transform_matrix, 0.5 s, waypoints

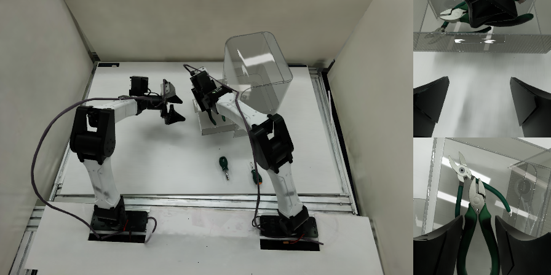R 484 -11 99, 70 9 -71, 37 -90 25, 44. L 444 110 97, 20 -93 -31, -98 -22 2, 87. Camera -130 -24 913, 47 2 -88, 3 -100 -1
right matrix: 0.615 0.368 0.697 0.484 0.436 -0.895 0.088 -0.011 0.657 0.250 -0.712 0.099; gripper: 0.044
left matrix: 0.089 -0.976 0.200 0.444 -0.302 -0.218 -0.928 0.110 0.949 0.022 -0.314 0.097; gripper: 0.087

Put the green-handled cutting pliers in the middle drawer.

right matrix: 0.615 0.360 0.701 0.485 0.426 -0.900 0.088 -0.013 0.663 0.245 -0.707 0.103; gripper: 0.069
left matrix: 0.089 -0.976 0.200 0.443 -0.302 -0.218 -0.928 0.110 0.949 0.023 -0.314 0.096; gripper: 0.088
